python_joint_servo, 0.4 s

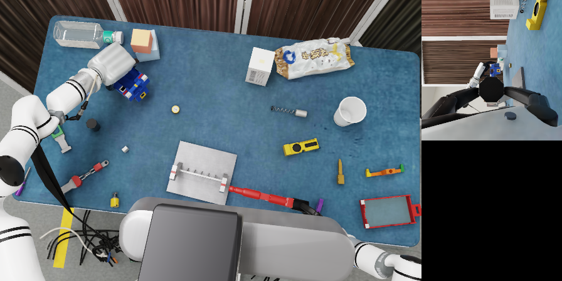R joints 32 -51 1 -108 -148 14 -148, 275 -243 103, 73 69 1, 0 1 -100, 28, tips -10 75 129, -8 126 135, -15 88 81, -33 87 76, -52 92 73. L joints -63 -80 7 -45 101 32 -27, 567 278 88, 4 8 -100, 85 -53 -1, 78, tips -8 52 139, -8 146 147, 6 89 89, 23 90 84, 42 97 82. Camera 197 -20 1105, 21 3 -98, 13 -99 0
right.servo_j([0.563, -0.887, 0.023, -1.886, -2.578, 0.247, -2.587])
right.gripper.move(0.028)
right.move_thumb(-0.010, 0.075, 0.129)
right.move_index(-0.008, 0.126, 0.135)
right.move_middle(-0.015, 0.088, 0.081)
right.move_ring(-0.033, 0.087, 0.076)
right.move_little(-0.052, 0.092, 0.073)
left.servo_j([-1.097, -1.394, 0.123, -0.777, 1.759, 0.563, -0.477])
left.gripper.move(0.078)
left.move_thumb(-0.008, 0.052, 0.139)
left.move_index(-0.008, 0.146, 0.147)
left.move_middle(0.006, 0.089, 0.089)
left.move_ring(0.023, 0.090, 0.084)
left.move_little(0.042, 0.097, 0.082)

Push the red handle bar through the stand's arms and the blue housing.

right.gripper.move(0.000)
right.move_index(-0.008, 0.125, 0.135)
left.servo_j([-1.188, -1.246, 0.125, -1.006, 1.811, 0.596, -0.395])
left.gripper.move(0.033)
